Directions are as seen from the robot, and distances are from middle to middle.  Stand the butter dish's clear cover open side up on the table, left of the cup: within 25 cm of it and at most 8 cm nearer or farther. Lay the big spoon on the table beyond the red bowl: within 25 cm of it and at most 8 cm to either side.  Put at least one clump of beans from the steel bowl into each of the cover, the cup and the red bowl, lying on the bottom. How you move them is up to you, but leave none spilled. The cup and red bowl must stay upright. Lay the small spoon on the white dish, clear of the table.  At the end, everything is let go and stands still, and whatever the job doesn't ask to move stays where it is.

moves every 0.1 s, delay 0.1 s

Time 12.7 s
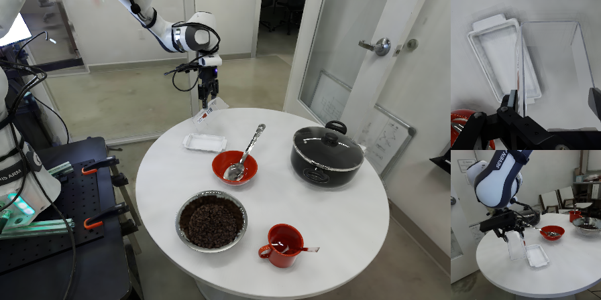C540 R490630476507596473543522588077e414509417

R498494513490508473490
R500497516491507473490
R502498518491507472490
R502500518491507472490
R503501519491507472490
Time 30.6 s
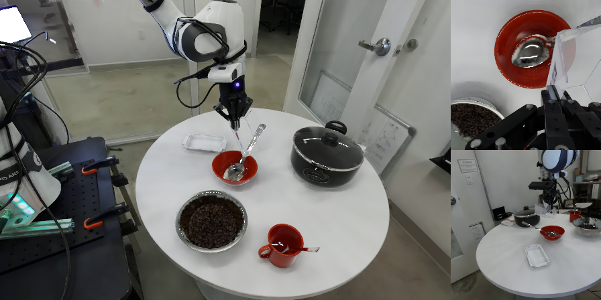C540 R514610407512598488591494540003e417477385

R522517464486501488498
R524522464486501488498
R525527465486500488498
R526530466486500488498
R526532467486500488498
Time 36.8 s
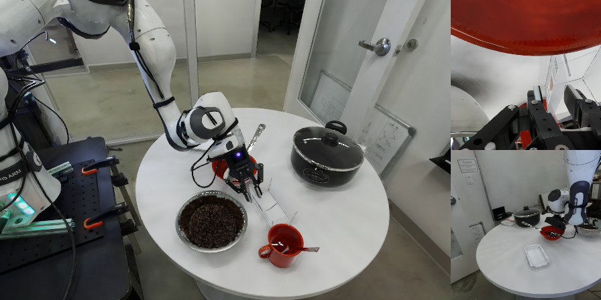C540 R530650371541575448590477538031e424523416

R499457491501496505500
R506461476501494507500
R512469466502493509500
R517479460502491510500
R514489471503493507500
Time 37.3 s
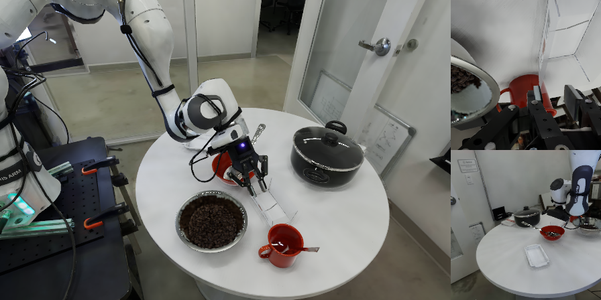C540 R532637364541576449588482544031e424514412

R516492472503492507506
R516494475503492507506
R518493472503490508500
R516494481503492506500
R520492478504492506504
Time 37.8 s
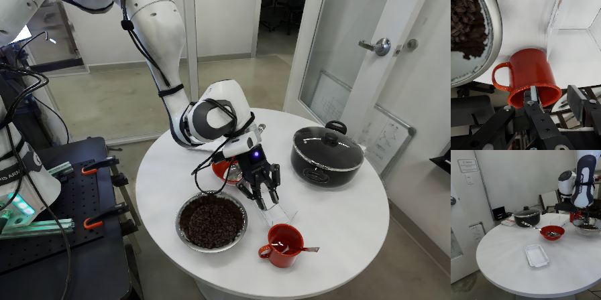C540 R537633350538579453585490552037e434507401

R523490476503491506500
R526489472503490507500
R523491478503492505500
R523491477503492504500
R521492480502493504500
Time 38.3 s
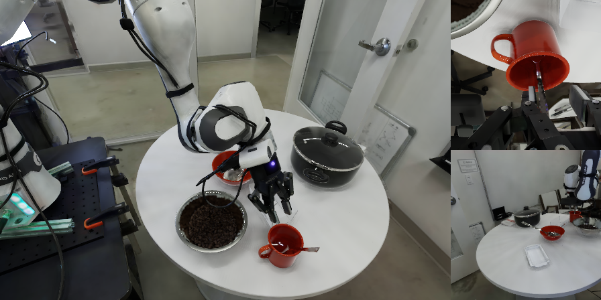C540 R543629338536583457580495560041e441501387

R520494481502493504500
R519496482501493504500
R516497485501494504500
R513498487501495504500
R511499490501497504500
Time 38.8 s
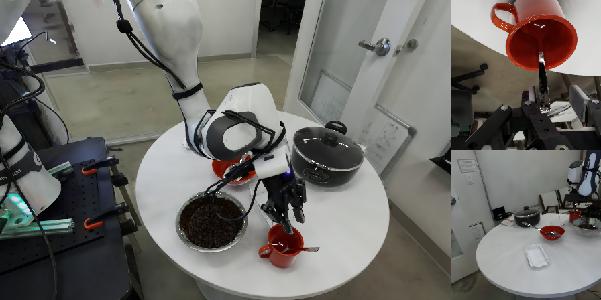C540 R548626331537585462575497566041e445498376

R509500492500498503500
R508500493500498503500
R506501493500498504500
R506502492500498504500
R505502492500499504500
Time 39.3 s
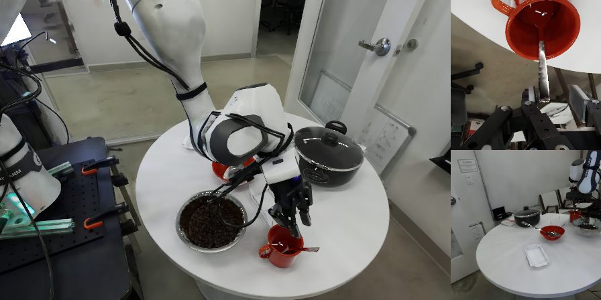C540 R551625328537586464572498569041e446497371

R504502493499500503500
R503503496
R502505499
R501505500
R501506499
R500505499
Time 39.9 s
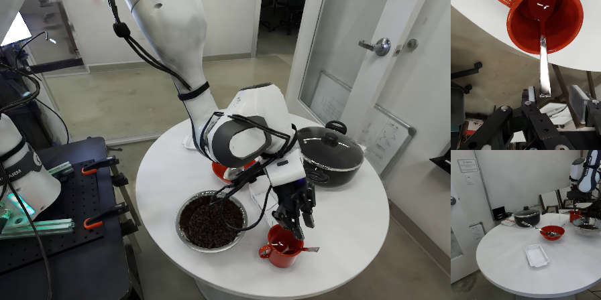C540 R552624326537586464571499570041e446497368

R501505499
R502504498
R502503498
R501503499
R501502500
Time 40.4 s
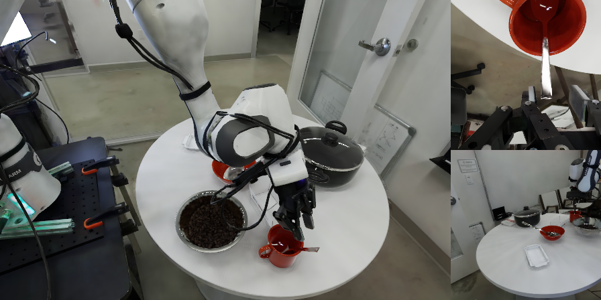C540 R552625326535586464571501570041e447497367

R500502501
R500502501
R500502500
hold
hold
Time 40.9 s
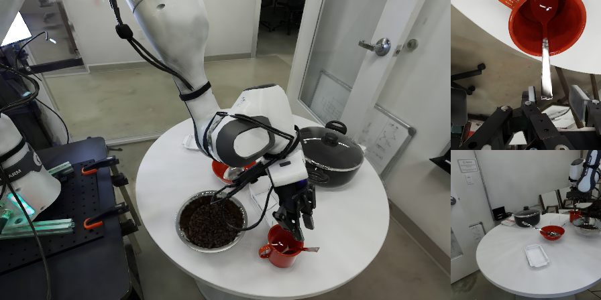C540 R552625326535587464572500570041e447497367

hold
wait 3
R504508497
R507514494500501500500
R509519491
R508517492
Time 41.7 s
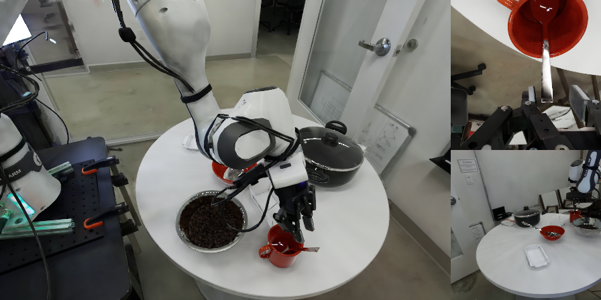C540 R553627325534586463572501569041e448499367

R508516493501502499500
R508514495
R508512497
R508512497502502499500
R508511497502502499500
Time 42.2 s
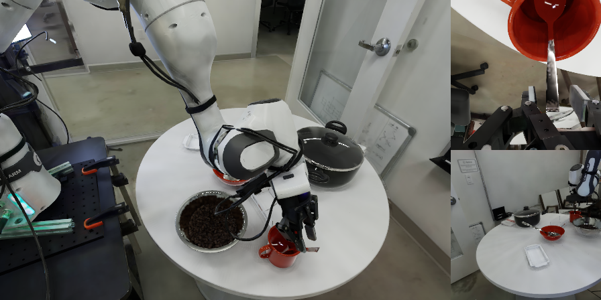C540 R554632322534586461573502568041e451504367

R507511497502502499500
R507511497502502499500
R505509498
R504507499
R503505500
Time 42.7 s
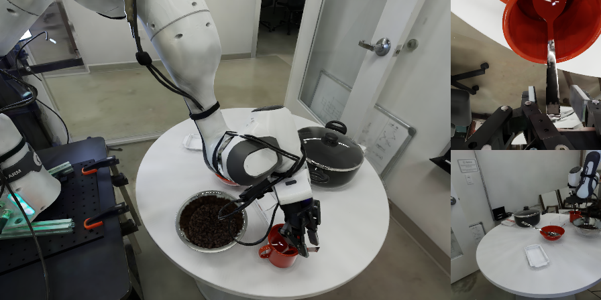C540 R556635321534586461574502567041e452507367

R502503500
R501502501
R501502501
hold
hold
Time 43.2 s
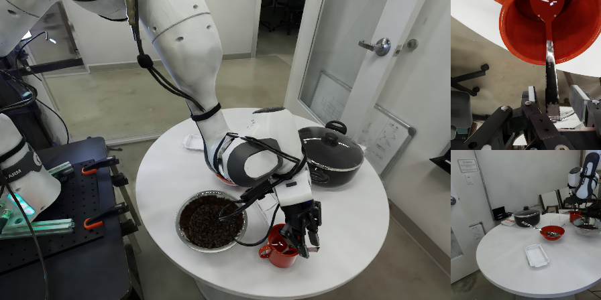C540 R557636321533586461575501566041e453508367

hold
R500500500500498500460
R500500500500498500460
R500500500500499500463
R500500500500499500474
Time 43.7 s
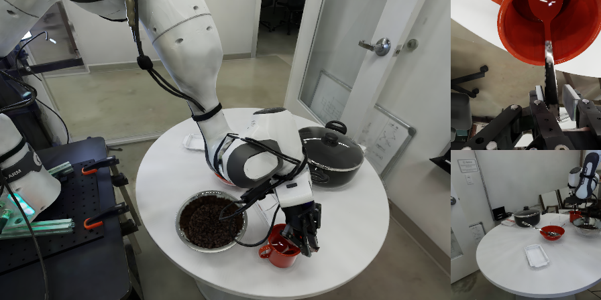C540 R557636321534586462575500566021e453508366

R500500500500500500484
R500500500500500500486
R499500500500500500486
R499500500500500500486
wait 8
R503489496
R506478493
R509455489
R511435487
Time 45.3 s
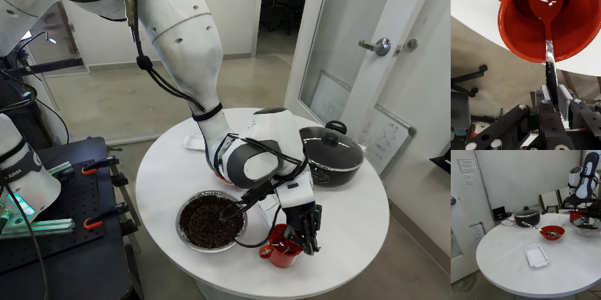C540 R558634320534586462574500567014e452506365

R506421494500500502490
R499415503501500505490
R487441521502498508490
R476469536503497511490
R468494545504496512490
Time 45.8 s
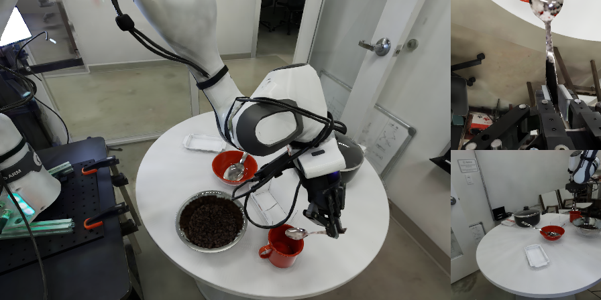C540 R563611320535586463573500568014e446495362

R470504537503497510490
R470507536502497510490
R470507536502496510490
R469506540502496511490
R472502533501497510490
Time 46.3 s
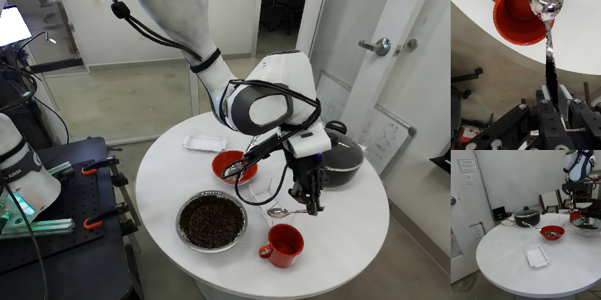C540 R556614334528590468568504573014e443491363

R472501533501497510490
R471502534502497510490
R469504538502496510490
R473502531502497509490
R472502532502497509490
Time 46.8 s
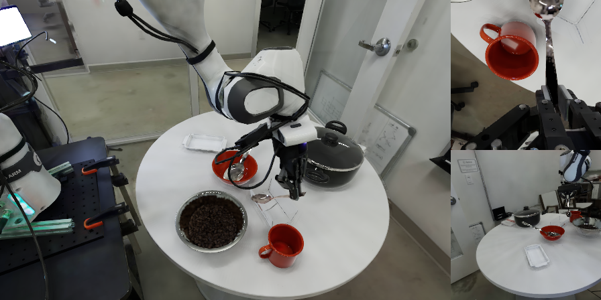C540 R549618349522594473563508578014e441490366

R471502533502497510490
R470503537502496510490
R473501530502497509490
R473501531502497509490
R472502531502497509490
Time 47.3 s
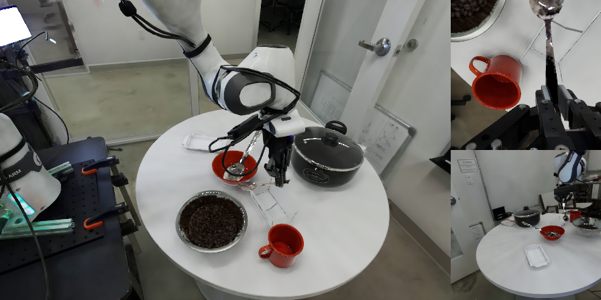C540 R543622363515596478557510582014e441489368

R470503535502496510490
R474501529501497508490
R474502530501497509490
R473503531502496509490
R472505535502496510490
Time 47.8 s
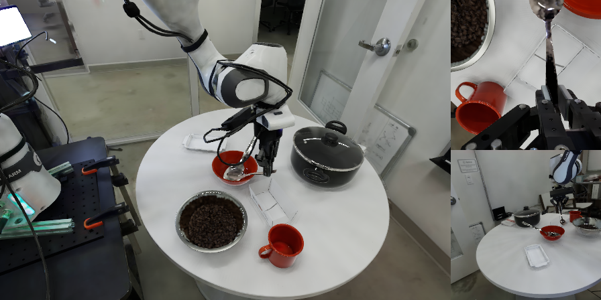C540 R536626376509598482551511585014e440489370

R477503528501497508490
R477505528501497508490
R478506530501496509490
R476509534502496510490
R481508528501497508490
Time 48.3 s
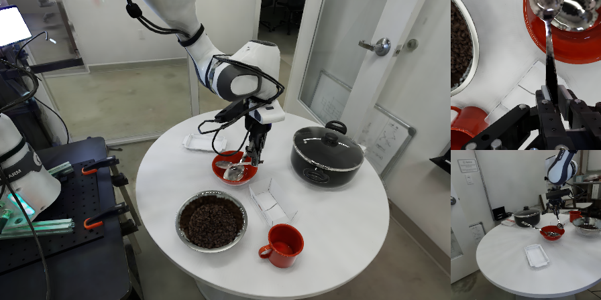C540 R529629389502599487544511589014e440490372

R483509530501497508490
R483511531501496509490
R482512536501495509490
R486510529500496508490
R486511531501497508490
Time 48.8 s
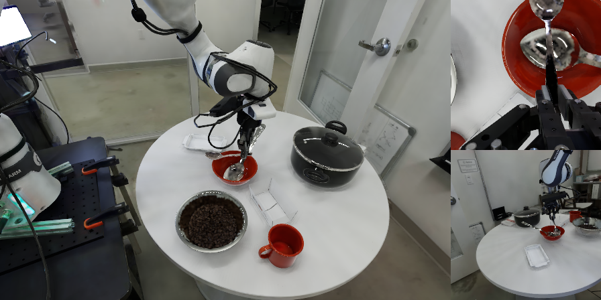C540 R521632403494599492537510592014e440492374

R485511532501496509490
R483513536502496509490
R486511529501497508490
R485511531501497508490
R484512532501496508490
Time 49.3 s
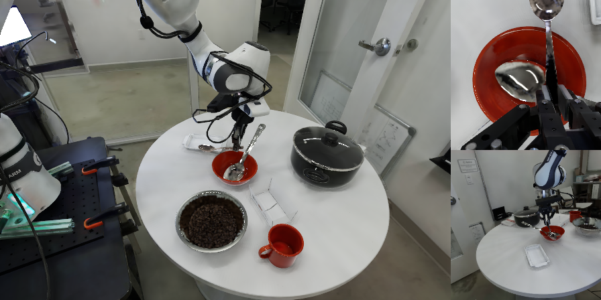C540 R515636416487599496531508595014e442495377

R482513537502495509490
R486511530501496507490
R485512531501496508490
R485512532501496508490
R482513536502496509490
